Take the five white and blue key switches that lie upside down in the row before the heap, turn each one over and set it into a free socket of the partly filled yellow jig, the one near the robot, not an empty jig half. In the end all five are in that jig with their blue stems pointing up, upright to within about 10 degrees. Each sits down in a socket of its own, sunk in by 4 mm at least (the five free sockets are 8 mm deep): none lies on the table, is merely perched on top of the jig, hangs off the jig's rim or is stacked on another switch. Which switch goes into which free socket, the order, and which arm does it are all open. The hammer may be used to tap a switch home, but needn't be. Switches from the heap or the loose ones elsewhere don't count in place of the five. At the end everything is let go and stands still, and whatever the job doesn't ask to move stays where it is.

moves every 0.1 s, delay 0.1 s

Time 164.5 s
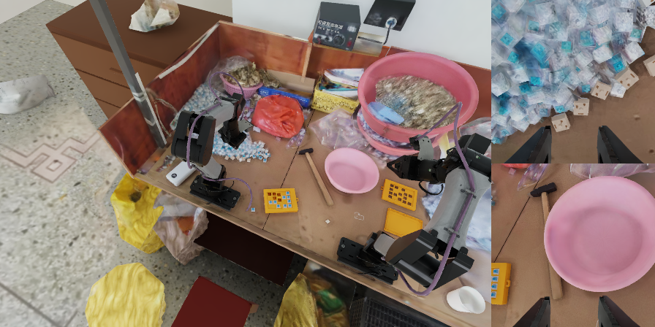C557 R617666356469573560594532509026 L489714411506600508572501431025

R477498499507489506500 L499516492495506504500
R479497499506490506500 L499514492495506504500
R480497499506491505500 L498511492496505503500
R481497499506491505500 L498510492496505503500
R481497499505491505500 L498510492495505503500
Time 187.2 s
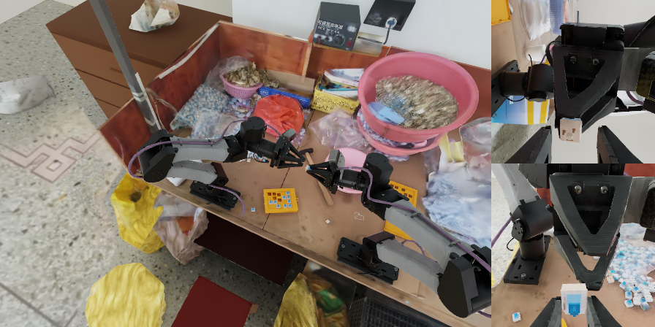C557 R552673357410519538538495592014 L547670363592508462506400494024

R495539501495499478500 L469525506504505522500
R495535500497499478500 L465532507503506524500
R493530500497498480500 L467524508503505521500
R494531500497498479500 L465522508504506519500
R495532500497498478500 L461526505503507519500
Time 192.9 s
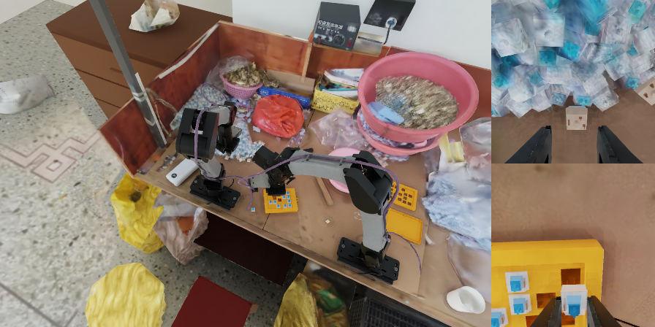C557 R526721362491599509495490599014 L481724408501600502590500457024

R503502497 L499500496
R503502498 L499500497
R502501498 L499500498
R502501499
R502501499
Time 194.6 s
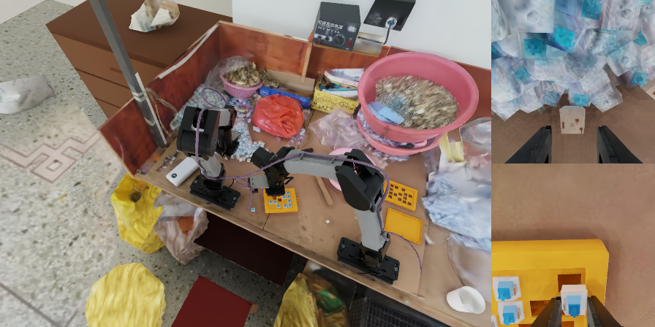C557 R527725363497600505495494600014 L480727406500600498590499457024

R500502498497501499500 L501500504
L501500504
L501500504
L501500505
L501500505
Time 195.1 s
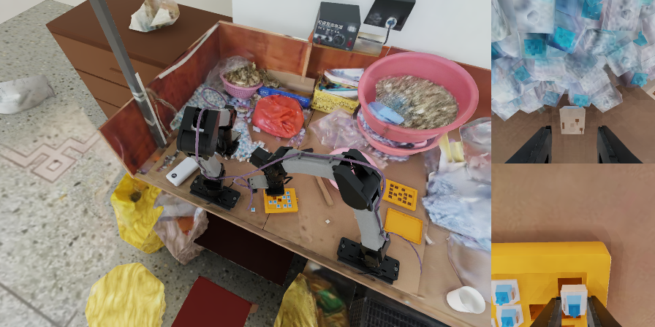C557 R527726363499600504495496600014 L480727406500600499590499457024

L501500504
L500500503
L500500503
L500500503
L500500503
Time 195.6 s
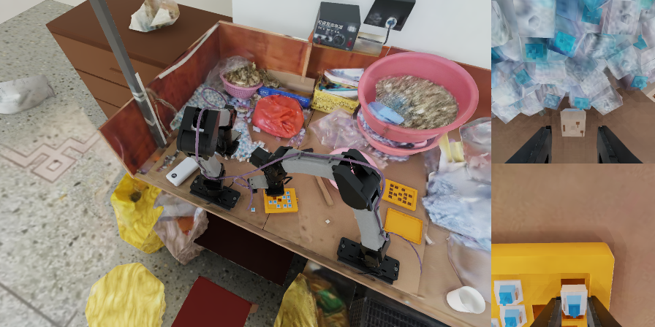C557 R527726362498600503495497600014 L480727406500600499590499457024

L500500503
L500500503
L500500503
L500500503
L500500502
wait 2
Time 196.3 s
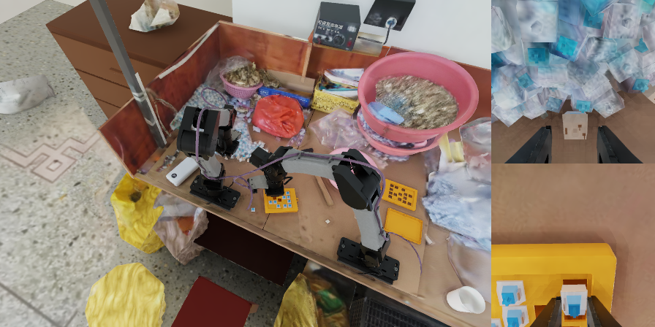C557 R527726362498600502495497600014 L480727407501600500590499456024

hold
R500500501 L500501501500499500500
R499500502 L499503501
L499505500
L499507500
L500505499
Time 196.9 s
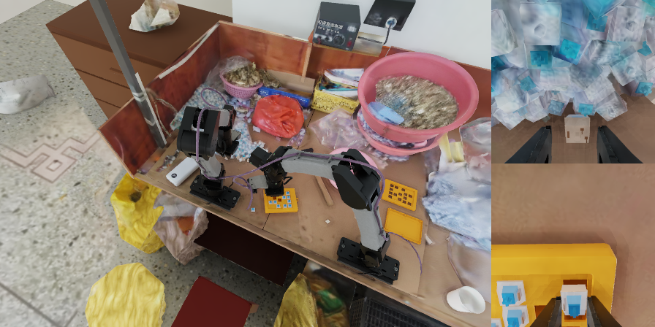C557 R527726362499600502495498600014 L480728407501600501590500456024

L500503500
hold
hold
hold
hold
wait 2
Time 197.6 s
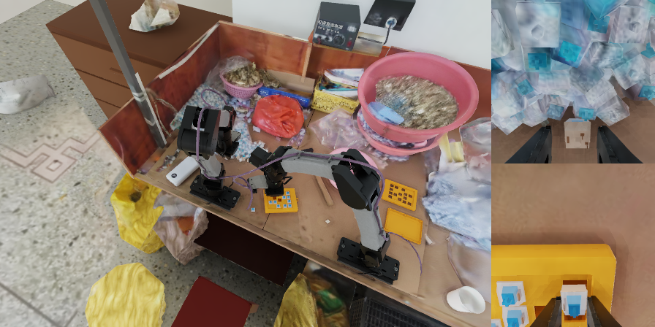C557 R527726362499600502495498600014 L480729407501600501590500456024

hold
hold
hold
R499499501
hold
hold
R500498501
R500498501
R500498501
R500498501
R500498501
R500498501
R500498500
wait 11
R501498500501500501500
R501498500
R501498500
R501498500
R501498500
R501498500
R501498500
R501498499
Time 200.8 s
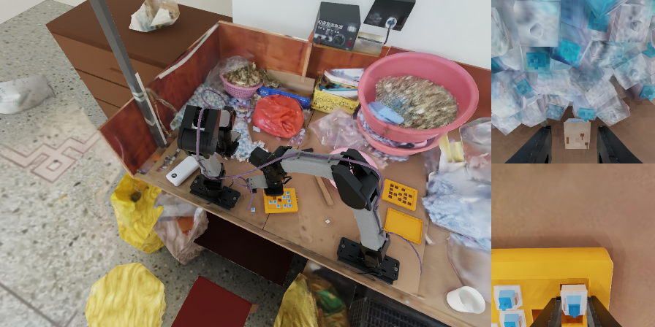C557 R526726362498600502495497600014 L480729407501600500590499456024

R501497500
R500496500
R500496500
R500497500
R500497500
R500497500
R500497500
R500497500
R500497500
R500497500
R500497500
R501498500
hold
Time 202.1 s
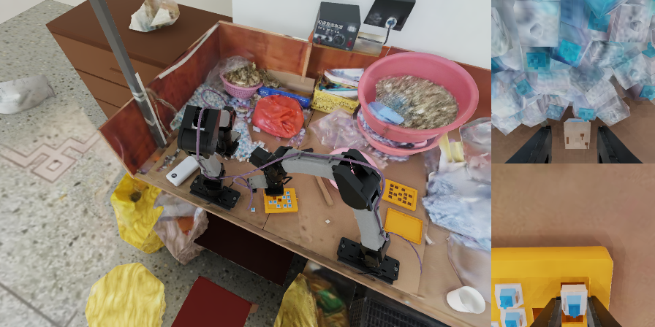C557 R526726362497600503495497600014 L480729407501600500590499456024

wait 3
R500500500
R500499500
R500496500
R500494500
R501493501501500502500
R503492501503500504500
R504493501504500505500
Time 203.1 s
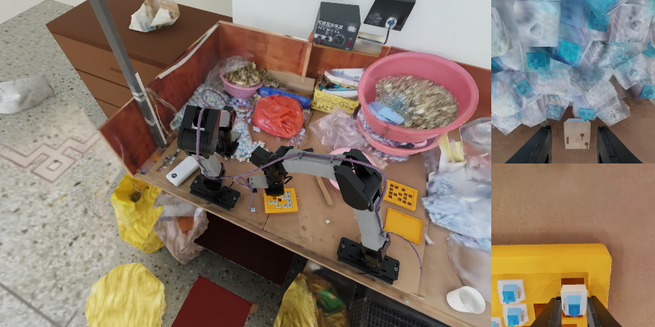C557 R526724362496600504495496600014 L480729407501600500590499456024

R503495503504500505500
R499498505503500504500
R498500506
R498501504
R499501503
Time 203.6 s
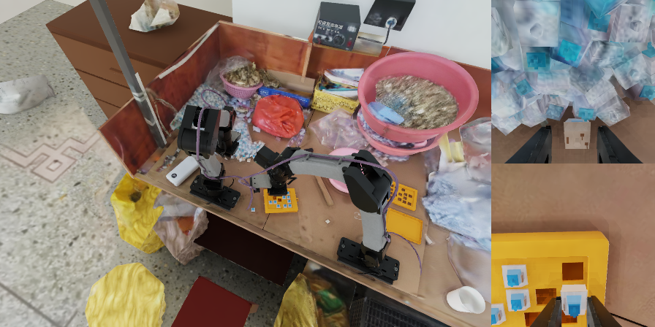C557 R528723362492599507495492600014 L480729407501600500590499456024

R499501502
R500502502
R500502502
R500502502
R500502501
R500502501
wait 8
R499504500498500498500
R498507500496501496500
R498509499495501495500
R499511498495501494500
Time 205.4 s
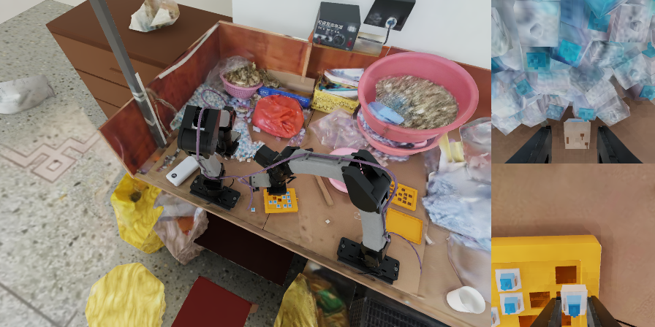C557 R527723363492599508495492600014 L480729407501600500590499456024

R502511495495501494500
R502509494495501495500
R501506495496501496500
R501505495497501497500
R500505496497501497500
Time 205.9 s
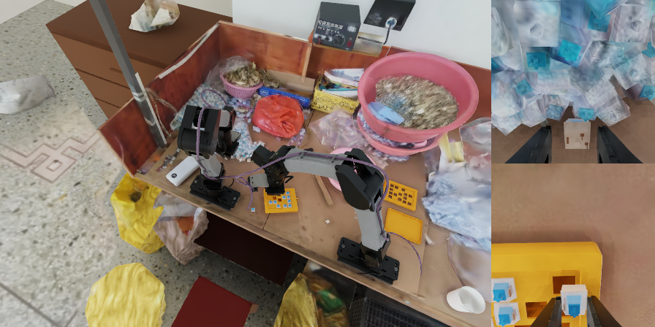C557 R526725364495600505495495600014 L480729407501600500590499456024

R501505496497501498500
R501505496498501498500
R500505495498501498500
R500505495498501498500
R501505496498501498500
R501505496498501498500
R501505496498501498500
R501505496498501498500
R501505496498501498500
R501505496498501498500
R501505496498501498500
R501504497498500498500
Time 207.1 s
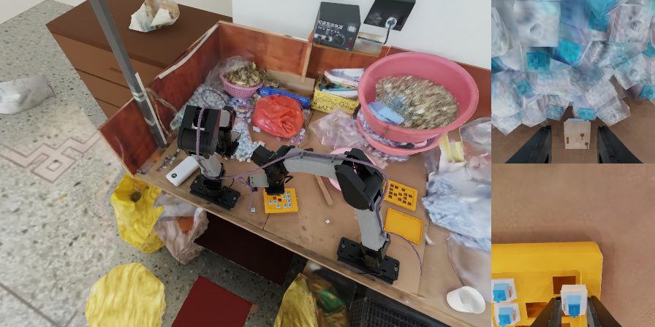C557 R527725363496600504496496600014 L480729407501600500590499456024

R501502498
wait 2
R499500498
R498500497
R498499497
R497499498
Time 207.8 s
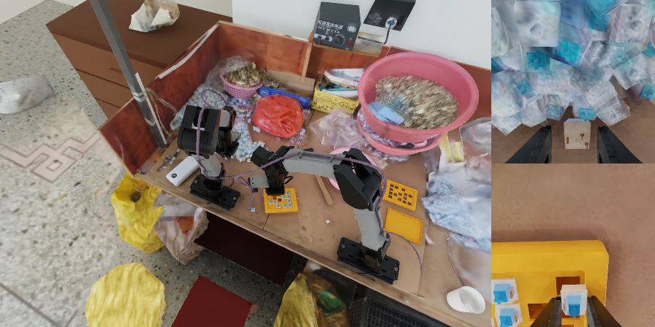C557 R527726363497600503496497600014 L480729407501600500590499456024

R497500498
R497500498
R497500498
R497500498
R497500498
R497499498
R497499498
R498500498
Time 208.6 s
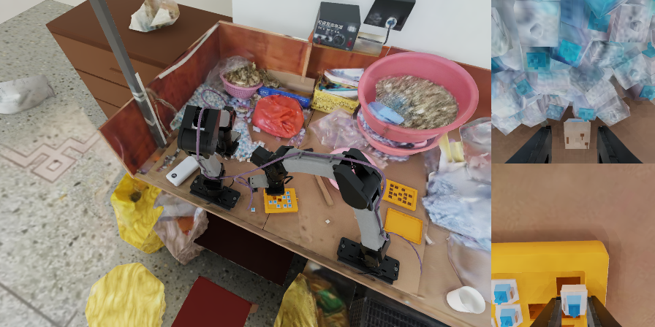C557 R527726363497600503496497600014 L480729407501600500590499456024

R498500498
R499500498
R498500498
R499500498
R499500498
R499500498
R498500498
R499500498
R499500498
hold
hold
hold
hold
R499500498
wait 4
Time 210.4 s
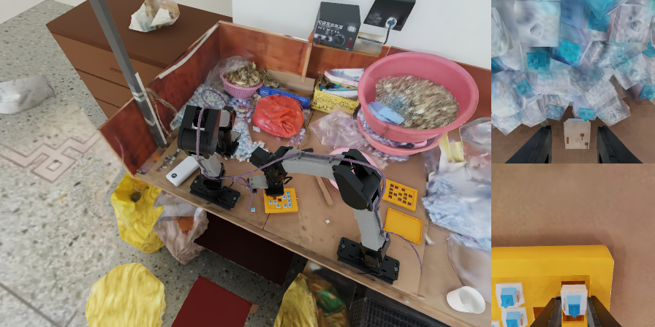C557 R526726362497600503496497600014 L480729407501600500590499456024

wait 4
R500502500499499499500
R501504499
R500505500
R499504501
R499503501
R499502501
R499501501
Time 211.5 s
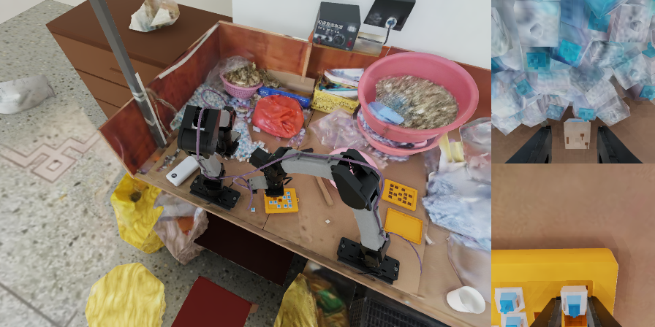C557 R527727362498600502496498600014 L480729407501600500590499456024

R499501501
R499501501
R499501501
R499501501
R499501501
R499501501
R499501501
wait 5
R499500501500500500514 L500500500500500500484
R499500501500500500506 L500500501500499500484
L500500501500499500492
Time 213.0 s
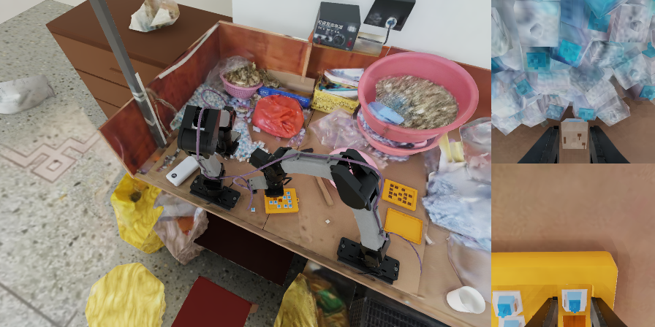C557 R527727362498600502495498600021 L480729407501600500590499456014

hold
hold
hold
R500494500 L500496501500499500504
R500490500 L500491501
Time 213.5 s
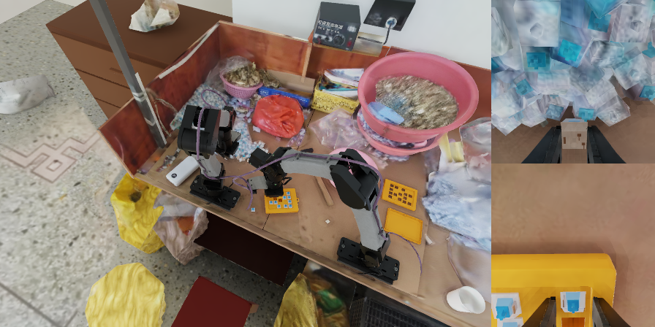C557 R526727362498600502495498600020 L480729407501600500590499457013

R501485500501502504506 L501486500498500496500
R503482498501503508506 L502482497496500492500
R506474497502506516500 L507476492493500485500
R506464498504508523500 L514471487491502480500
R505456502506509528500 L524467481490504476500
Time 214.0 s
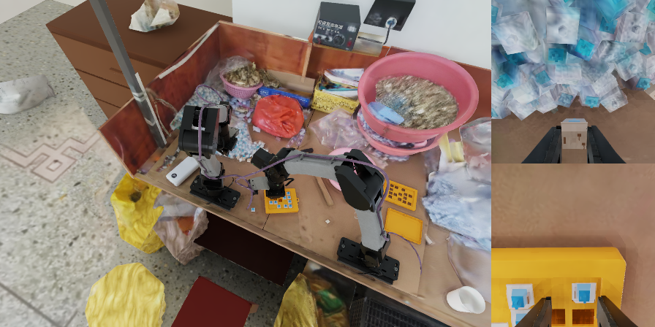C557 R528725360493600502496498600025 L479724408507600497592492461013

R503454506507510531500 L531466476489505475500
R505457505507510531500 L538466469488504473500
R507460503506510531500 L541465466487503473500
R508462502506509529500 L543466465488502474500
R507462503506508528500 L544466466489502475500
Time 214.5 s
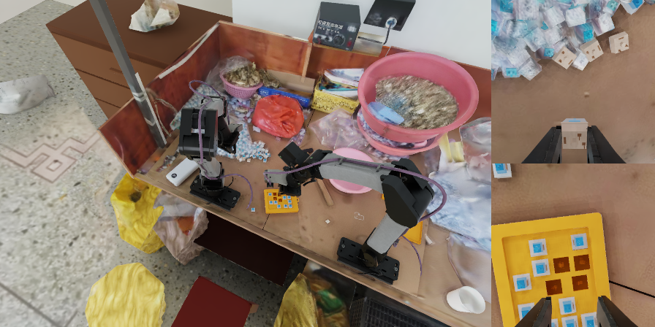C557 R534713359466594509508493599025 L488714403530594486586467462013

R504466503505507524500 L539470470491502478500
R506467502505506523500 L539471471490500479500
R508468501504506523500 L539471471490499480500
R511469500504506523500 L539472471490499480500
R511467500505506523500 L540472470490498480500
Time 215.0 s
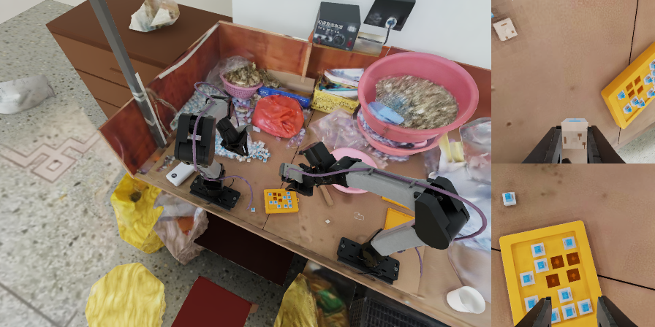C557 R541703358443580519520491598025 L502705392552582476573442463013

R510467499505505523500 L540473469489498480500
R511467499505505522500 L540474468488498481500
R512467499505505522500 L540475470488497481500
R512467498505505522500 L541475473488496480500
R512467497505504522500 L541475474488496480500
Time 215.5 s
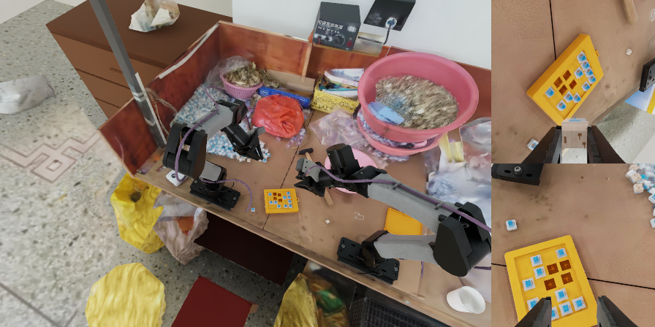C557 R547695358430566527529492595025 L515697383565569468561428468013

R512467497505504523500 L541473476489496480500
R513467497505504523500 L542472477489497480500
R513467496505504522500 L542471479489497480500
R511468496505503521500 L543470480489497479500
R509470496506502519500 L543468481489497479500
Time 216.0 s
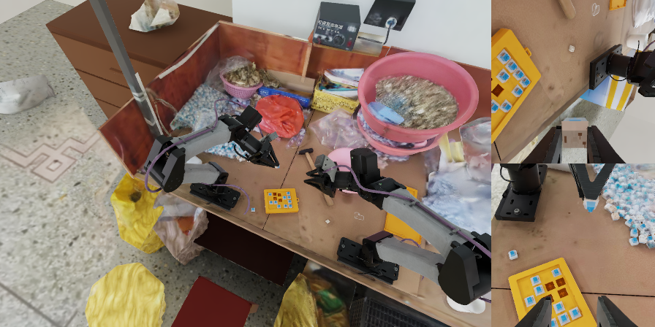C557 R555685357419546536539497592025 L530690370577550462546414479013

R508474496505502517500 L541466484491497478500
R504480497504501513500 L531471493495496483500
R503482497504501511500 L527472497497496483500
R503484498504501510500 L524473497498496484500
R505485498504501509500 L522477493498498485500
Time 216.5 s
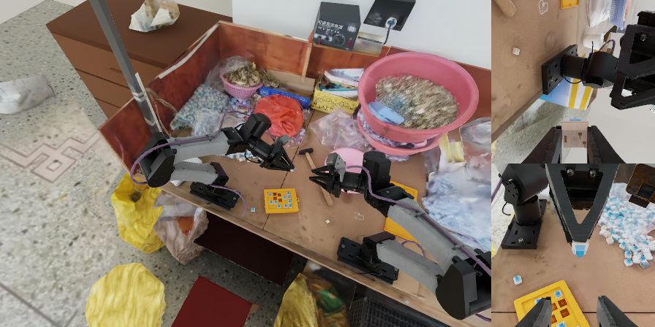C557 R557679356414532540542500591025 L542684363585533458532406490013

R505485499504501508500 L519480494499498486500
R504487499504501507500 L516481497499498487500
R503489498504501506500 L513482497500498488500
R503491498503501505500 L511483497501498489500
R503491499504501505500 L510484496501499489500
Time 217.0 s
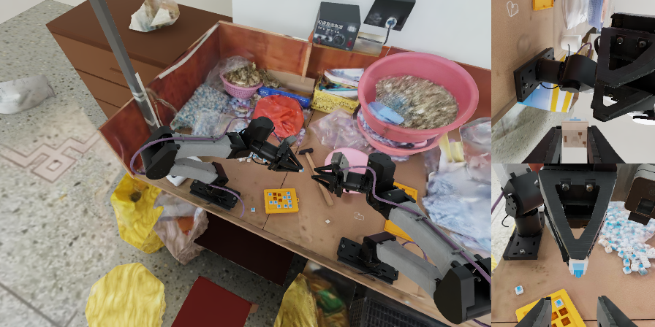C557 R558677356413527541543502590025 L547680360588524458524403495013

R503492499504501504500 L508487497501499490500
R502493499504501504500 L507488497501499491500
R502493499504501503500 L507487497501500490500
R502493499503501503500 L505488497502500491500
R502494499503501503500 L503491498502500492500
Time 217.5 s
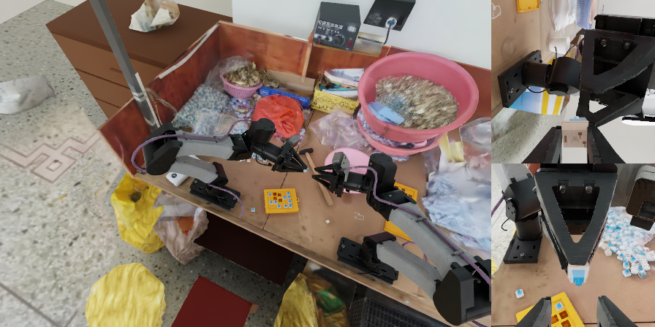C557 R559676356413525541543502590025 L550678359589519458519402497013

R502494499503501503500 L501491498502500493500
R502494499503500503500 L500492499502500494500
R502494499504500503500 L500493499503500494500
R502494499504501502500 L500494498503500494500
R502495499504501502500 L500493498503500494500
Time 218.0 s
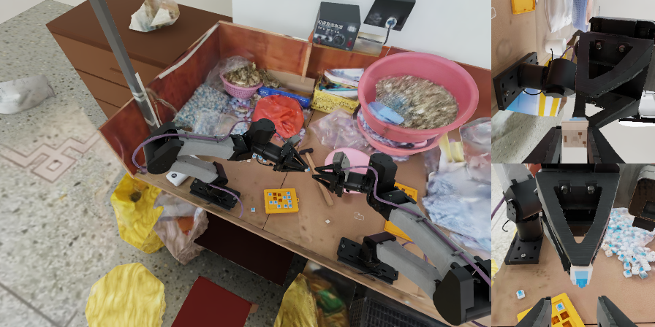C557 R559676356412525541543503590025 L551677359589517459518402498013

R502495499503501502500 L499494498503501494500
R502495499503501502500 L499494498503501495500
R502495499503501502500 L499494498503501495500
R502495499503501502500 L499494498503501495500
R502495499503501502500 L499494498503501495500
R502496500503501502500 L499494498503501495500
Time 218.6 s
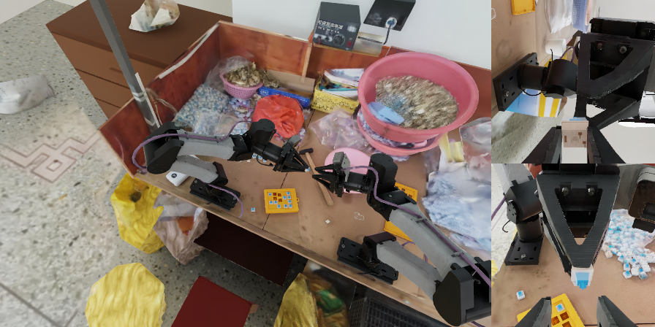C557 R559676356412524542543502590025 L551677359590517459518402498013

R501497501 L499494498502501495500
L499494498502501495500
L499495499502501496500
L499496499502501497500
L499497498
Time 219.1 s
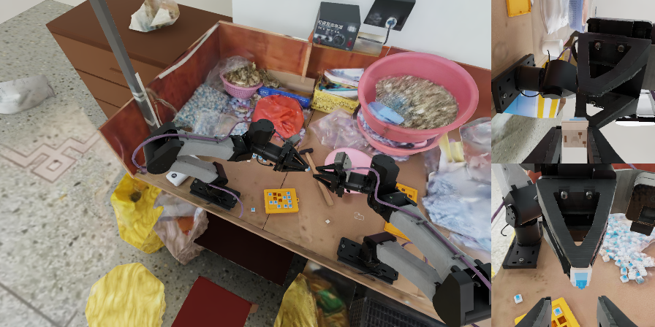C557 R559675356412522543544501590025 L551676359590515459515401497013

L499497498
L499497498
L499497498
L499497499
L499497499
L499498499
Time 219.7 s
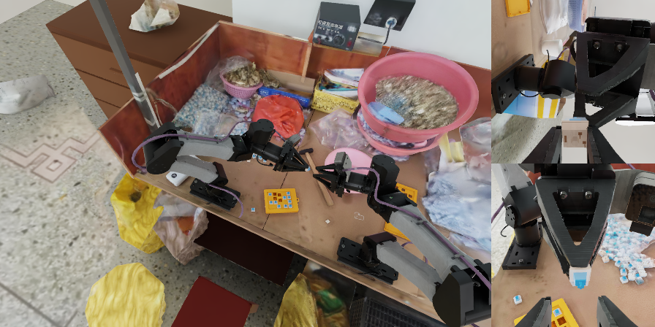C557 R559675356412522543544501590025 L551676359590515459515401496013

L499498499
R497497502502500504500 L502494498499500494500
R493493504504500508500 L505490496497500490500
R491490505505499510500 L507488496495500489500
R490484507506500511500 L508486498495500489500
R491484505505499508500 L506485501496499491500
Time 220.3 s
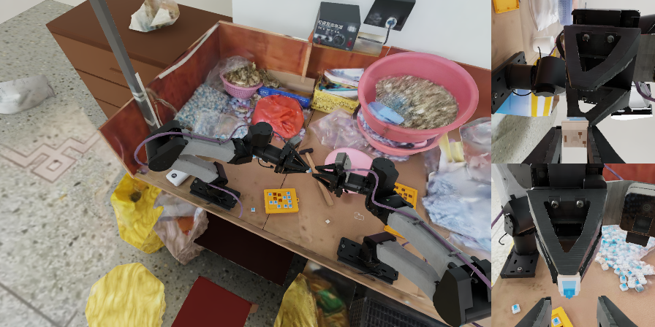C557 R558675357412516544545502589025 L552676357590508457508400498013

R494486503505500505500 L503487501498499493500
R497489502504501503500 L502491501498499495500
R498493501503501501500 L501496501
R499496501
R499498501
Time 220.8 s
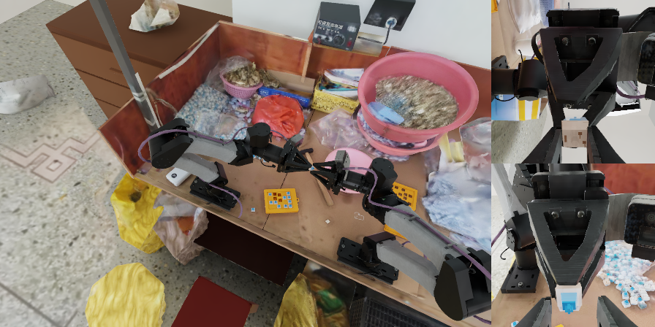C557 R557672358410510543544502590025 L553672357590501457500400499013

R499498501 L501501501
R499498501 L501502501
R499498501 L501502501
R499498501 L501502501
R499498501 L501502501
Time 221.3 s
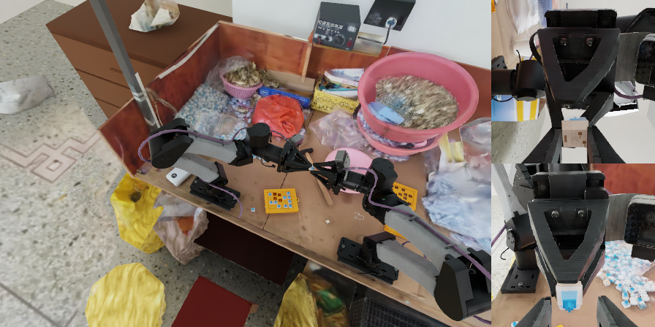C557 R557672358410510543544502590025 L553672357590500457500400500013

R499498501 L501502501
L501502501
L501502501
L501502501
hold
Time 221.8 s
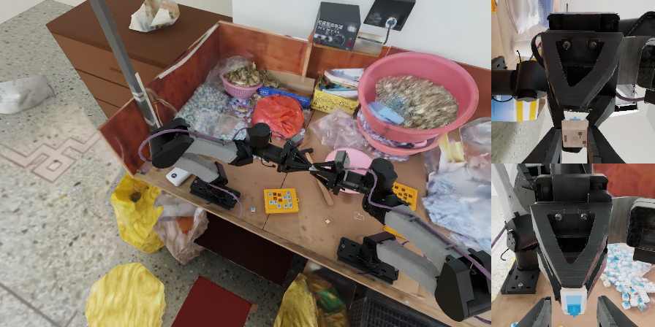C557 R556672357410510543544501590025 L553672357591500458500400501013

hold
hold
hold
R500499500500500500484
R501499500500499500484
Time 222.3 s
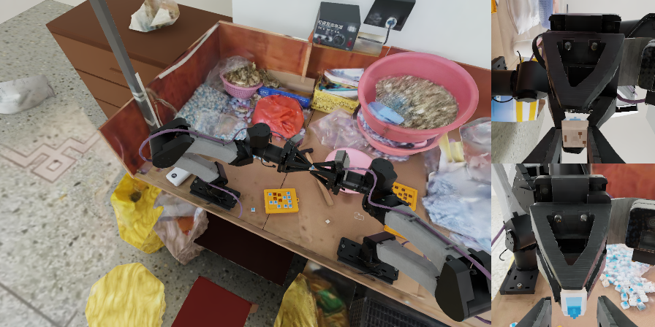C557 R556672358411510544544501590025 L553672357591500458501400501013

R501499500500499500492
hold
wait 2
R500499500500499500506
hold
L500500500500500501514
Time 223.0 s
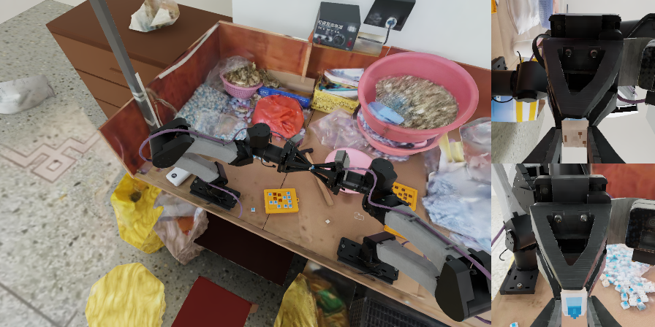C557 R556672358411510544544501590014 L553672357591500458501400501013

L500500500500500501512
L500500500500500501507
hold
hold
hold
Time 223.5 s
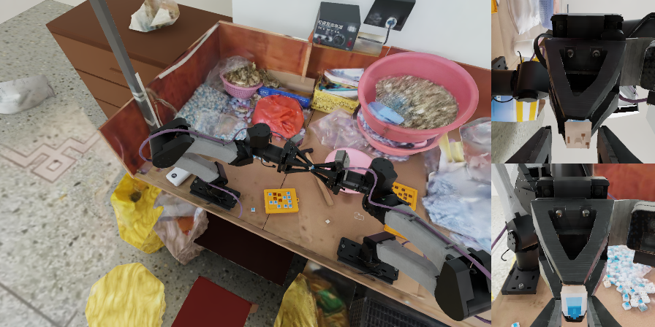C557 R556672358410509543543501590014 L553673357591501458501400501024

hold
L500497500
R501500499 L496497502
R503500499 L491497504
R497510499499499493500 L486498507504502502500
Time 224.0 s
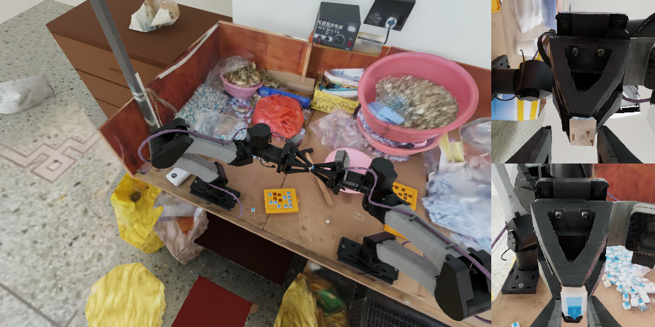C557 R556672358410510543543501590014 L553673357591501458502400501024

R492520498498496485500 L482502509507504506500
R487529498498495478500 L475510511512507512500
R485537498496495474500 L470513512515510516500
R487545498495495472500 L464520514517513520500
R489547498495496470500 L460529512516515523500
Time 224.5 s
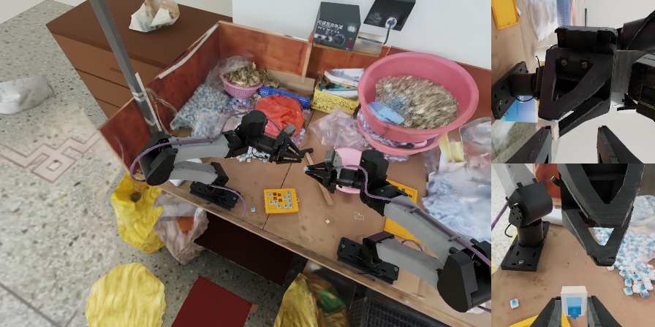C557 R552676358411527537537495593014 L546670365591513460509401487024

R491545498496496470500 L456537509514517524500
R492543497497496471500 L453541507512518524500
R497533498498498478500 L460533500508516517500
R498533498498498478500 L459528499509516515500
R497532498499497478500 L460523502511515513500
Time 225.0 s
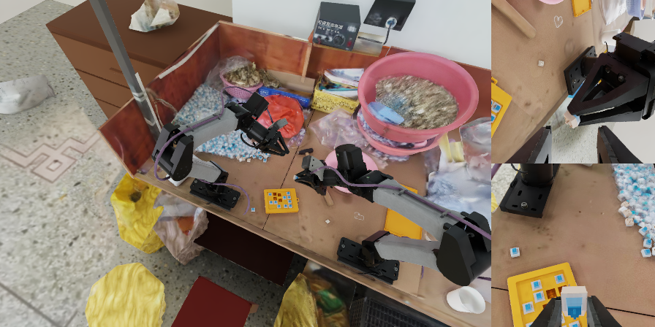C557 R546689358421555529528490596014 L535680376579544457532411467024

R495527498499497481500 L467518505510512511500
R496528498498497480500 L468521508510512512500
R496529498498497478500 L467524510511512513500
R496525499498497481500 L471521511509510512500
R497527498498497480500 L471523513510510513500
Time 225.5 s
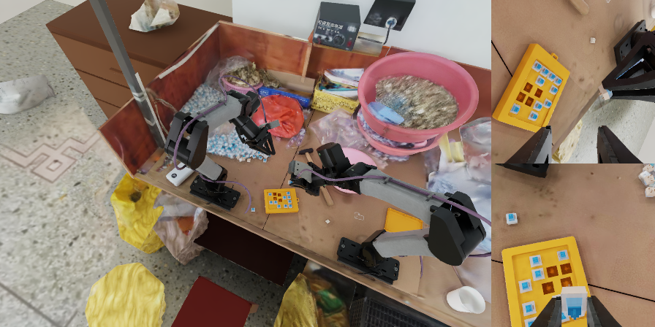C557 R542698358435572523519487597014 L524688382566562458540423449024

R498529497498497478500 L470524514510510514500
R498526497498497480500 L473521514509509513500
R498528496498497479500 L472524515509509514500
R499530496498497477500 L471526517510509515500
R499527496498497480500 L474523515508507513500
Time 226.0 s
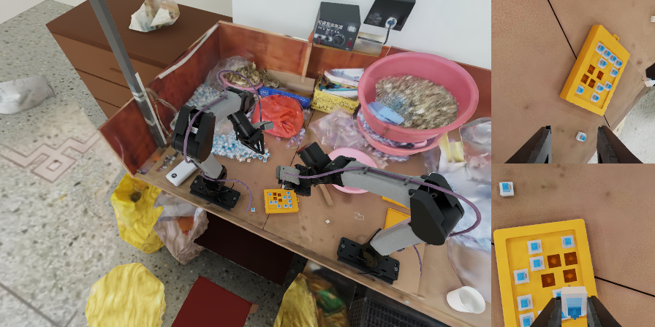C557 R538706359451585518511486598014 L515696390551578463545440434024

R499528496498496478500 L474525517510508513500
R501529495498496476500 L473529519511508514500
R501525495498497479500 L477526515508507513500
R502525494498497480500 L475531514509507515500
R506525493497497480500 L473533515510507516500
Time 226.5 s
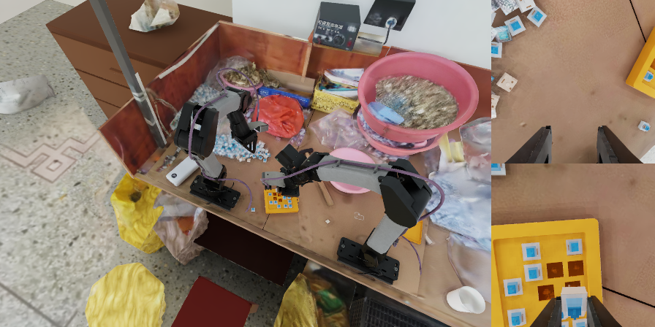C557 R532714359470594514502486599014 L507705398535590474547459422024

R506520494498498483500 L477528510507506513500
R506518493498498485500 L478528511508506513500
R509515492498498486500 L480527510508506513500
R507513493498498487500 L480527508508506513500
R507512493498499490500 L485520504504504510500
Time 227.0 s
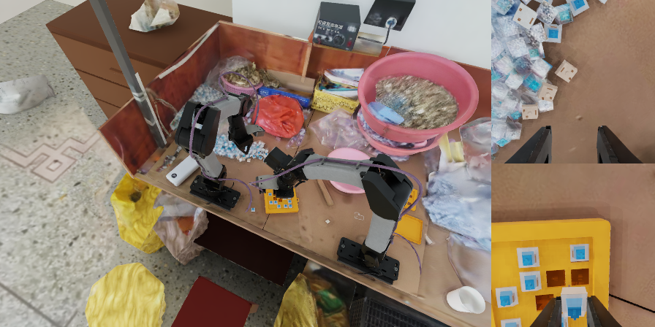C557 R531719360483598512498487599014 L500714404519597487547479414024

R509511492498499491500 L487517503504504509500
R509510492498499492500 L489517501503504508500
R508509493498499492500 L488518499502504508500
R507509493498499492500 L489516498502503508500
R507508492498499493500 L490514498502503507500
